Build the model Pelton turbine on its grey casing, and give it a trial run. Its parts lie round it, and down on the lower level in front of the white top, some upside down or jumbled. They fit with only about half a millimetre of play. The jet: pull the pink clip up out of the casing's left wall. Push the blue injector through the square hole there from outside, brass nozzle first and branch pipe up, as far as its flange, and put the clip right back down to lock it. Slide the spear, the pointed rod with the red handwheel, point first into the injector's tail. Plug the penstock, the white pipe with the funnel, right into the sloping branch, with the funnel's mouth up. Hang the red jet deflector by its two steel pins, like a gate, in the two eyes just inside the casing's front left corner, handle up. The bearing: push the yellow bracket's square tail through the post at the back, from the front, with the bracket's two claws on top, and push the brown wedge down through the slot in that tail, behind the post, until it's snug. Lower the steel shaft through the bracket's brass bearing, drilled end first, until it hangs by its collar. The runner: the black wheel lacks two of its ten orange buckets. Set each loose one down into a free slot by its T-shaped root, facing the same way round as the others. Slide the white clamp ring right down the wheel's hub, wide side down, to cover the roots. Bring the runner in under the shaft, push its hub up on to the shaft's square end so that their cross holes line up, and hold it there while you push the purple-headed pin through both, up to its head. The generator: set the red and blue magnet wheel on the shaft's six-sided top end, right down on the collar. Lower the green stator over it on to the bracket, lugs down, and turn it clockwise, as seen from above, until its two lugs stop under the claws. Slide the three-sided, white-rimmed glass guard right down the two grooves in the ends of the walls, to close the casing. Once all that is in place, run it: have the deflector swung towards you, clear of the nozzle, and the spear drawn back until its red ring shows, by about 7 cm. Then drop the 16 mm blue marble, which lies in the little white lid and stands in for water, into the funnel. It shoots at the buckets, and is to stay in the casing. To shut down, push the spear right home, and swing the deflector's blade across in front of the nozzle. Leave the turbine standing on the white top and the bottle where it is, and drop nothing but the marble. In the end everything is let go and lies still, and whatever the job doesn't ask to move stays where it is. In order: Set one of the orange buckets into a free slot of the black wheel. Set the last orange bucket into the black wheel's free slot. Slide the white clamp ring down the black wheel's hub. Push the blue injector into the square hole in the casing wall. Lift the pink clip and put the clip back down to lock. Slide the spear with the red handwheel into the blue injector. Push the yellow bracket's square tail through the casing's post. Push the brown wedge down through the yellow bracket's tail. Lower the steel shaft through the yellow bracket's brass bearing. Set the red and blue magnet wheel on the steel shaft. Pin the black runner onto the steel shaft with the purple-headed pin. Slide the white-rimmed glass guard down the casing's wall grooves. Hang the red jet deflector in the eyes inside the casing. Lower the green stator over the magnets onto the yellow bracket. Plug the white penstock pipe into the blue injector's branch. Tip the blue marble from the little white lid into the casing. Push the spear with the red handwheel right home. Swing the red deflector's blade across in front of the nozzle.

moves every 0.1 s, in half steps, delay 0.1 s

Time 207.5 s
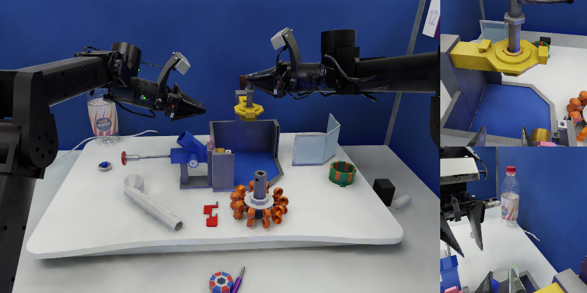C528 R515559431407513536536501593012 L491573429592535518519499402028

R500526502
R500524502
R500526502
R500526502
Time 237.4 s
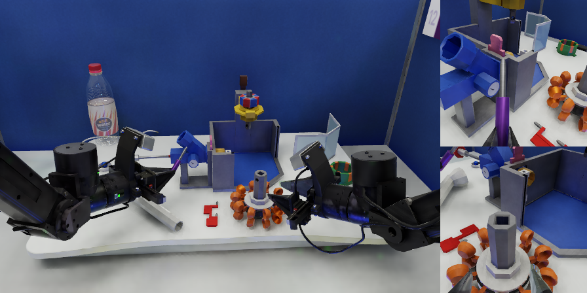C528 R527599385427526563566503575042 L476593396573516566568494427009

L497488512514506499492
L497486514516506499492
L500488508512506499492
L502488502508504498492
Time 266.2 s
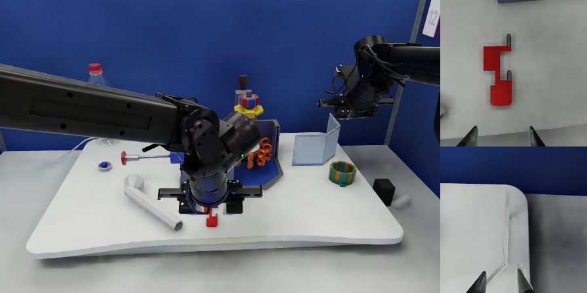C528 R577589448496572569600502503021 L496605378505587548600496496040

R503500514 L492506504
R501496512 L492506504
R502492508 L494504502
R500488506 L496502500
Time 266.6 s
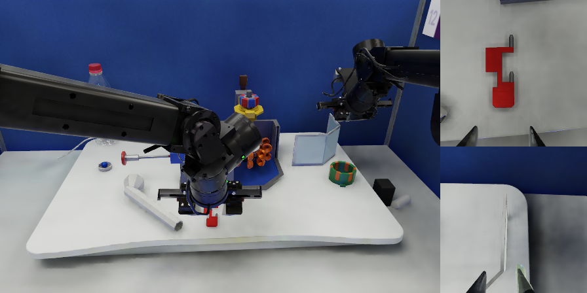C528 R577591449496572569600502503021 L495605378504587549600498496040

R500488504
R500490504
R500490504
R500492504
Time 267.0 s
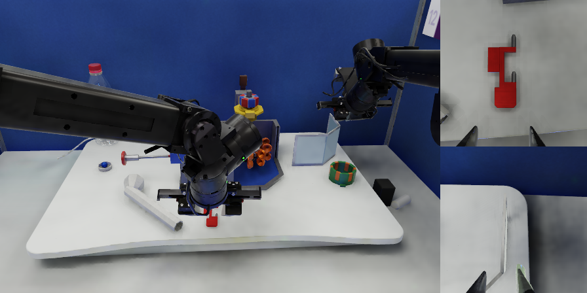C528 R577590450496572570600502503021 L495605378503587549600499497040

R500494502
hold
hold
R499510512 L502514508
R499520522500502500500 L501528516
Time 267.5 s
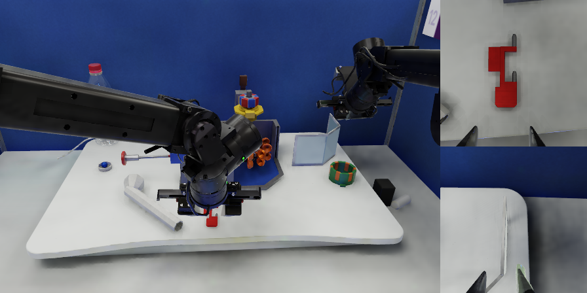C528 R577590450496571570600503503021 L495606378503587549600499497040

R499522518 L501522514
R499522514 L503518514
R497516516 L505518514
R497516514 L501520512
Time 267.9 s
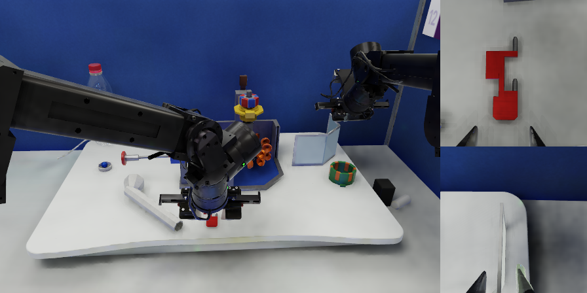C528 R578593454497571570600503502021 L495611381502587549600499498040

R497518512 L501516510
R497514512 L506514508
R497514512 L506514508
R498510508 L504510506
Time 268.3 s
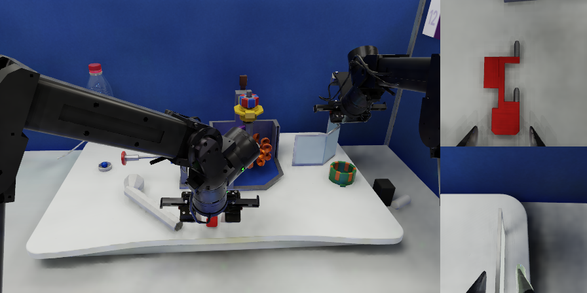C528 R578595456497571570600503501021 L495613382501587549600500498040

R498512508 L504510506
R498512508 L504512506
R498512508 L504512504
R498510504 L502508504
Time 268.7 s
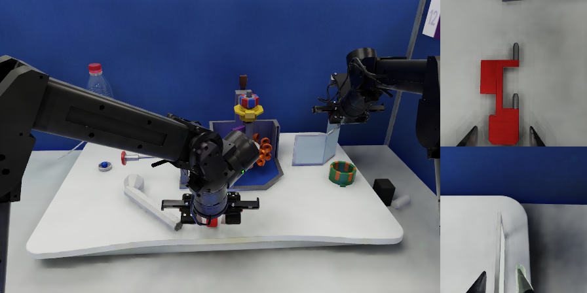C528 R578597457497571570600503501021 L495615383501587549600500498040

R498506502 L504502502
R498506500
R498506500
R498506500
R498506500
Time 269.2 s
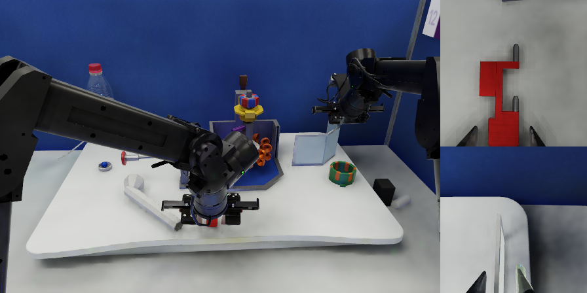C528 R578597458497571570600503501021 L495615384502587549600499498040

R498506500
hold
hold
hold
